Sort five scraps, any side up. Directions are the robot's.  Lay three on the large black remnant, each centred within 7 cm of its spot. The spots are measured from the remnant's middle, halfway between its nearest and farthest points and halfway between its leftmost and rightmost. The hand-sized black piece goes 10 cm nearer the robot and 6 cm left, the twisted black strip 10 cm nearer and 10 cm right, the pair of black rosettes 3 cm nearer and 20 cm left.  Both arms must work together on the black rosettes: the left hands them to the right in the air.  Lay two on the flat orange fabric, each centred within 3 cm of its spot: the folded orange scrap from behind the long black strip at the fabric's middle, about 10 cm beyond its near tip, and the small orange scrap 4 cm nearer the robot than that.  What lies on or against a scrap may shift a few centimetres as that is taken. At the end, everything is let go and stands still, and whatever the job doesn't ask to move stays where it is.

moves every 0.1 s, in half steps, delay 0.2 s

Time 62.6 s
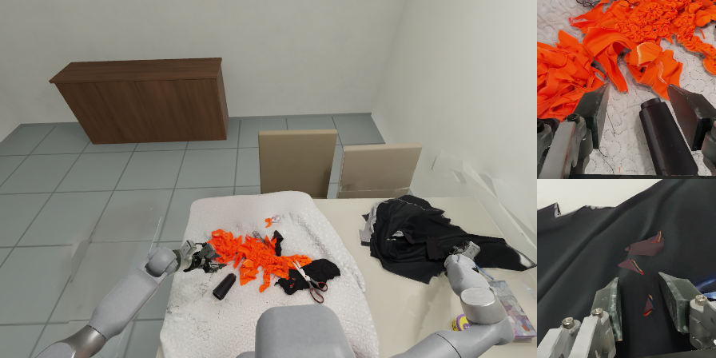C546 R727797412557559557570500429035e643698307 L447766385554574540560500420049e372691274

hold
R502462500
R502426500
R489404495
R475404491
R466408488
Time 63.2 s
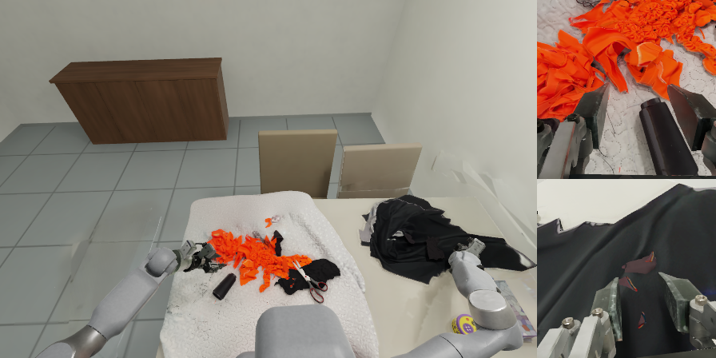C546 R728785411559559555570498428035e646695300 L447766385554574540560500420049e372691274

R462410488504500503500
R471446495504498503500
R481480506504498503500
R489500505
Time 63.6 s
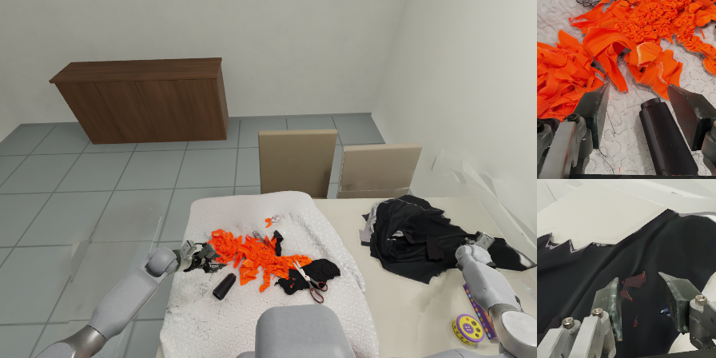C546 R724769408559559556569500428035e649691288 L447766385554574540560500420049e372691274

R490502503
R490502503
R490502503
R494502503
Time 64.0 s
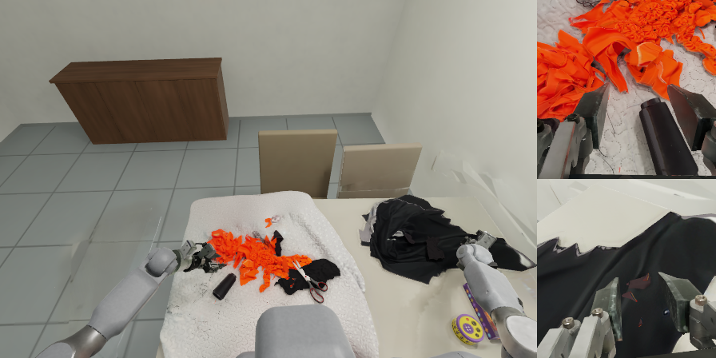C546 R723769408558559556569500428035e650692286 L447766385554574540560500420049e372691274

hold
hold
hold
hold
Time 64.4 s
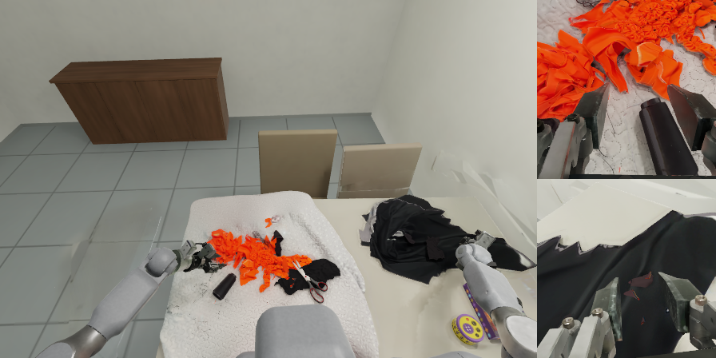C546 R723769408558559556570500428035e650692286 L447766385554574540560500420049e372691274

hold
hold
hold
hold
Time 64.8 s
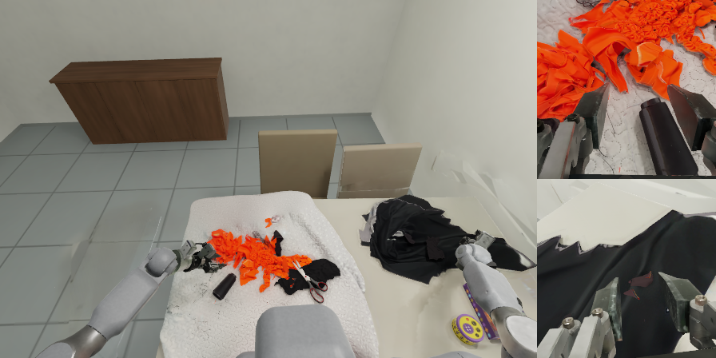C546 R723769408558559556570500428035e650692286 L447766385554574540560500420049e372691274

hold
hold
hold
hold
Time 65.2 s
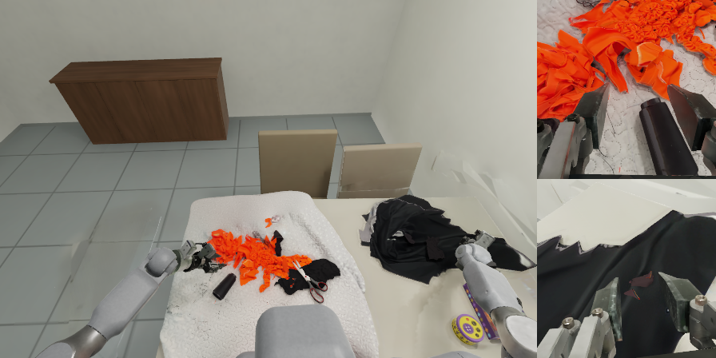C546 R723769408558559556570500428035e650692286 L447766385554574540560500420049e372691274

hold
hold
hold
hold
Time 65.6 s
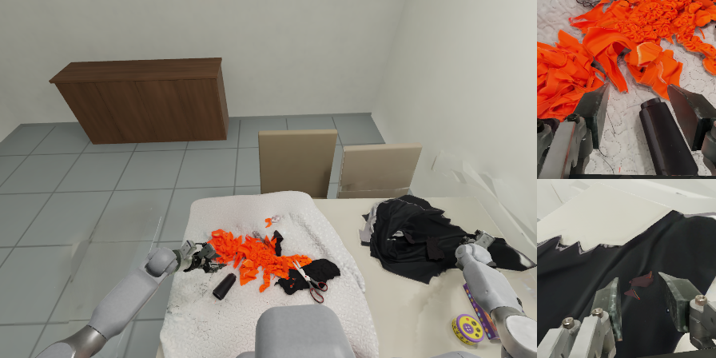C546 R723769408558559556570500428035e650692286 L447766385554574540560500420049e372691274

done
